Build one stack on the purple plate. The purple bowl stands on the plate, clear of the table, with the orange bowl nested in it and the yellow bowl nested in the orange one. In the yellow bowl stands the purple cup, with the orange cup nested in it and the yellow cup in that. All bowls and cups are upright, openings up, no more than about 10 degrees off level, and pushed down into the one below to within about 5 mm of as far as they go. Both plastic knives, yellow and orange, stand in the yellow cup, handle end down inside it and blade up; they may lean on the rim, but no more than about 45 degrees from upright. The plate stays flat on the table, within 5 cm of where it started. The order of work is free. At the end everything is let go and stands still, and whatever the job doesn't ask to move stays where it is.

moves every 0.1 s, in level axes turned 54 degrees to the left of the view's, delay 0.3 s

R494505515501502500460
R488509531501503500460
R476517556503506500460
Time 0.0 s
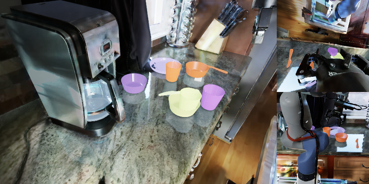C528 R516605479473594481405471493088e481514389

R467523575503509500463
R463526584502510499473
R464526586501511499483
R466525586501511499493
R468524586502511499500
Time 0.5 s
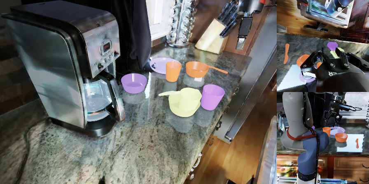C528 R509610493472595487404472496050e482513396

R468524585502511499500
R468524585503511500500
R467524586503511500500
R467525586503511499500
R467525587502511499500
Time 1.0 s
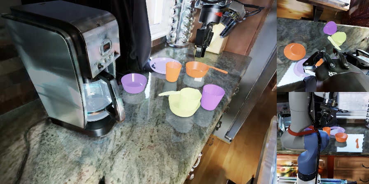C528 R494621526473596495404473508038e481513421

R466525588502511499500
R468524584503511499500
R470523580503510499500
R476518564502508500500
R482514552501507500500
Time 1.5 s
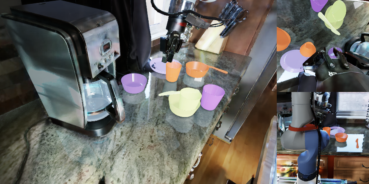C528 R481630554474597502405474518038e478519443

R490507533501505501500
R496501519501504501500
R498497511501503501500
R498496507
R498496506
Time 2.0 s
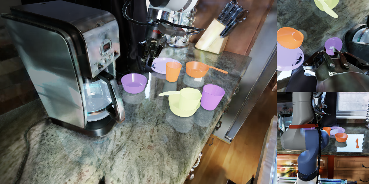C528 R475636569476597505406475523038e475526456

R498497505
R498497505
R498497505
R498497505
R499499504
R499500502
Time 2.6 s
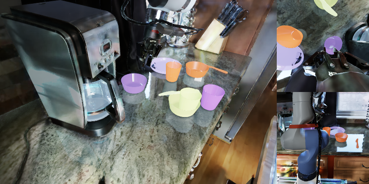C528 R475636571476597506406475524038e475527457

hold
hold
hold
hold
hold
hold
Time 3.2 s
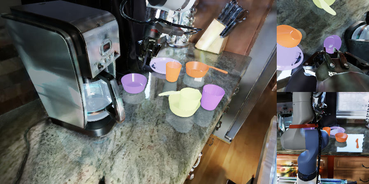C528 R475635571475597507407474526038e475527457

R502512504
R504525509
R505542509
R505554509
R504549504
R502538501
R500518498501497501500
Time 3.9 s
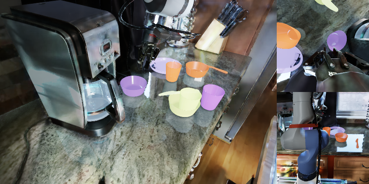C528 R475644573476597507407475528038e475530461

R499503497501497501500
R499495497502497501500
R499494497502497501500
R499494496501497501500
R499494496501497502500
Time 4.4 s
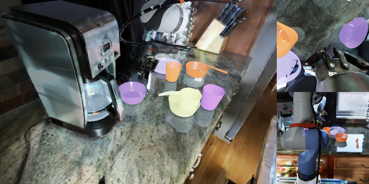C528 R476655573476597506407476528038e474535466

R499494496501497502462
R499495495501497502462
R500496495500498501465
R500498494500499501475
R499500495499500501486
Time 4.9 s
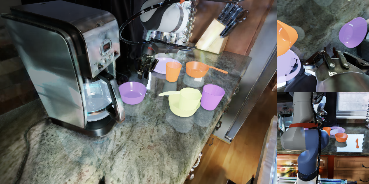C528 R476654574476597507407475526024e474534465

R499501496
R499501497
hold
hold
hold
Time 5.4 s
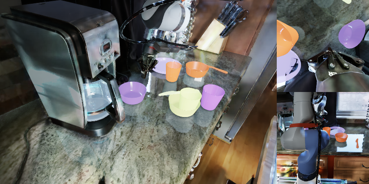C528 R476653573475597507407474525000e475533464

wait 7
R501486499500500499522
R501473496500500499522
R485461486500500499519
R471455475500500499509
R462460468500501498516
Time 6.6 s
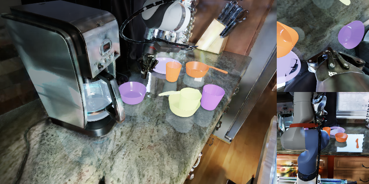C528 R475652572474596506407473525008e475532463

R459468465499501497516
R468479470499501496516
R478487477499501496508
R492496487499501496500
R502502495500502496500
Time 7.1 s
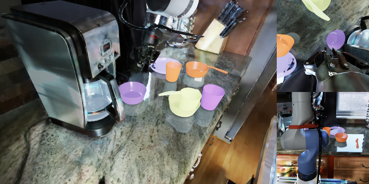C528 R461636565472596507407471524038e473525453

R506505499500502496500
R506505501500502496500
R506504502500502496500
R506503502500502496500
R506503502500501496500
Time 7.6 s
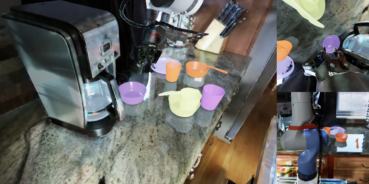C528 R458634562471596506407471524038e472522449

R506503502500501496500
R505503502501501496500
R504502503501501497500
R502502502
R500502501
R499502501
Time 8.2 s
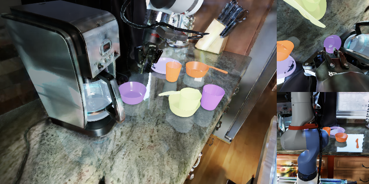C528 R460635562474596506407474525038e472522449

hold
hold
hold
hold
hold
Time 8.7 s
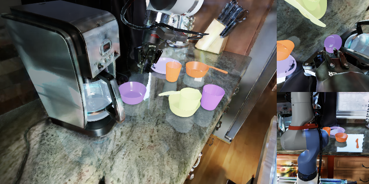C528 R460635562475597507407474525038e472522449

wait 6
R499513504
R498526507
R497543508
R496554507
R495548504
R495538501500499503500
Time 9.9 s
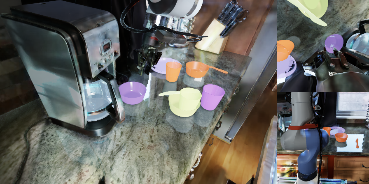C528 R460640563477597507406476526038e471524451

R495518498501499503500
R495503497501499504500
R495495498502499504500
R495493498502499504500
R495493498502499504500
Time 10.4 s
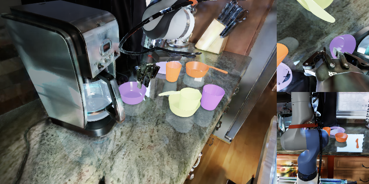C528 R461655563479598505406478527038e470528458

R494494497501499504500
R494494497501499504462
R494494496501499504462
R496494496501499504465
R498496496500499503475
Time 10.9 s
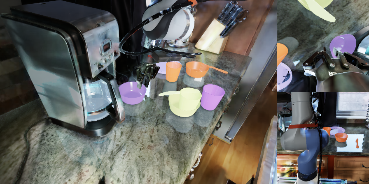C528 R460655563478597506406477526035e470528458

R500497497500499501485
R501499497500500500495
R500501498
hold
hold
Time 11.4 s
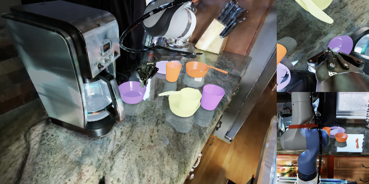C528 R459653563475597507407474525002e470528457

hold
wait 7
R501484498
R501468495
R501441492
R502420487
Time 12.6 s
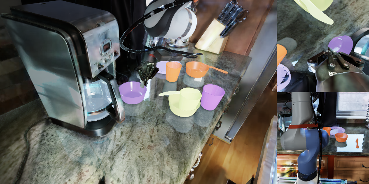C528 R459653562475597507407474525002e471527456

R503408486
R503405487
R513412491497500499498
R524420496497500499498
R553451504496501499498
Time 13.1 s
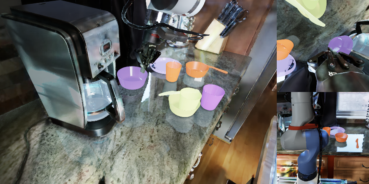C528 R459631562474596509407473524002e473521447

R578479511496501498498
R591506513496500498498
R593521515496499498498
R587525515496498499498
R581523515497497500498
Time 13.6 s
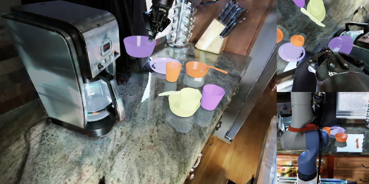C528 R478605562474596510407473526002e478518440

R578520516498497501498
R578518516498497501498
R577522516498497502498
R577527517498497502498
R573539518498497502498
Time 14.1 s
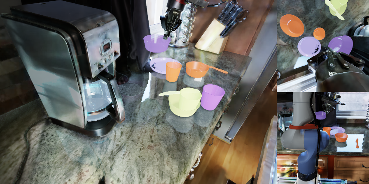C528 R509613564477597509407475527002e483523449

R570549519498498501498
R554558517498497501498
R540563516498497501498
R521555513499497501498
R509544511
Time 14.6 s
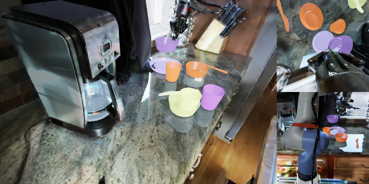C528 R541627567476597508407475527002e493534461

R500525509
R497509506
R497500505
R497498505
R497498504
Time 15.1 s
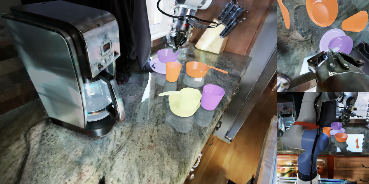C528 R546643568475597506407475527002e498543469

R497498504
R497498504
R497498504
R497499504
R498500503
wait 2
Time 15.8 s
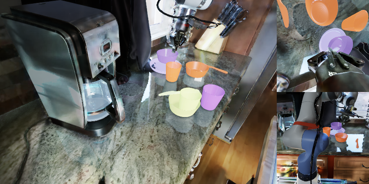C528 R546642568475597507407474526002e498543469

hold
hold
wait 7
R501514504
R502526508
R502533506
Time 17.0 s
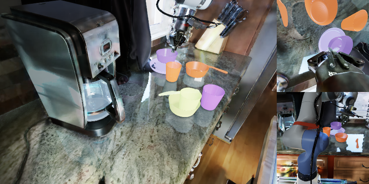C528 R545642569475597507407474525002e498543469

R502534504
R500525501
R499513500
R498504500
R497503498
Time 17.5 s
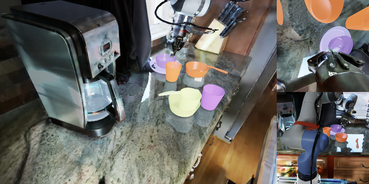C528 R546651569475597506407474525002e498547472

R497503498
R497503498
R497503498500500500526
R497503498500500500526
R497503498500500500523
R498501498500500500514
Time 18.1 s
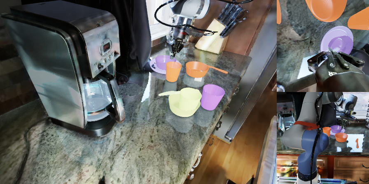C528 R546653570475597506407475525003e498548472

R499499498500500500505
R500497498
R500497498
R500497498
R500497498
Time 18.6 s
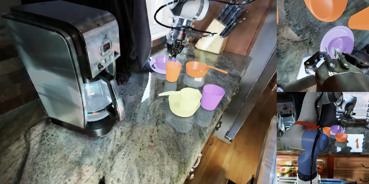C528 R545654570475597506407475525028e498548472

R500497498
R501498498
R501499498
R500484493
R499469489
R504457463500501500500
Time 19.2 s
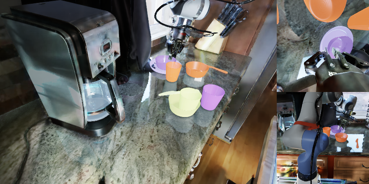C528 R545653569475597507407474525028e498546471

R508451438499502501500
R513461417498503502510
R514473406499503502510
R510483409499503502507
R508488416500503501500
